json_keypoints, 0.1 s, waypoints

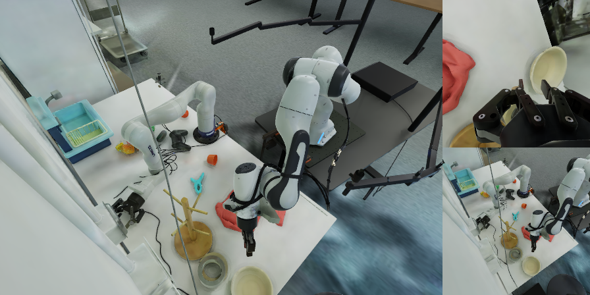R 662 321 101, 20 44 -87, 35 80 49, 39. Camera 912 525 1049, -35 -55 -76, -85 53 0
{"arm": {"points": [638.6, 267.3, 206.4, 651.9, 296.8, 87.0, 672.8, 344.4, 115.9]}}

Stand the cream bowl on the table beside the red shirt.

{"arm": {"points": [646.7, 272.0, 204.7, 661.4, 303.0, 86.0, 683.0, 349.5, 115.6]}}
